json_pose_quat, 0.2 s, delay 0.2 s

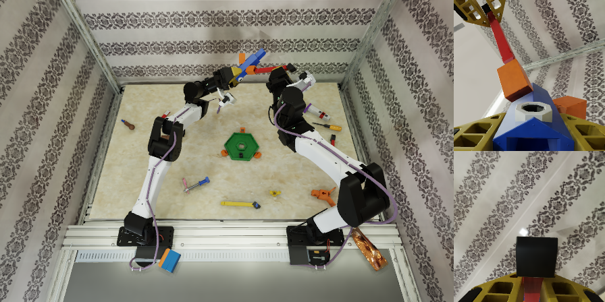R 448 -171 381, 99 -4 10, 6 -57 -82, 12. L 529 -41 302, 10 -90 42, 51 -32 -80, 38. Camera -173 -11 966, 49 2 -87, 0 -100 -2
{"right": {"position": [0.448, -0.171, 0.381], "rotation": [0.332, -0.586, 0.325, -0.664], "gripper": 0.012}, "left": {"position": [0.529, -0.041, 0.302], "rotation": [0.249, 0.102, 0.528, -0.805], "gripper": 0.038}}

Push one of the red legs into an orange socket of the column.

{"right": {"position": [0.447, -0.167, 0.381], "rotation": [0.332, -0.586, 0.323, -0.665], "gripper": 0.007}, "left": {"position": [0.529, -0.041, 0.301], "gripper": 0.000}}
